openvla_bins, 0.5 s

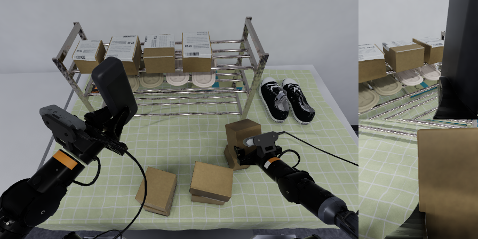R 238 89 667, -20 -29 94, 96 -24 13, 78. L -132 -21 424, 51 -71 48, 86 40 -32, 24. Camera 749, -3 -58 -82

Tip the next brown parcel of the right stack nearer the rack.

127 135 138 172 115 134 193 128 128 128 128 128 128 0
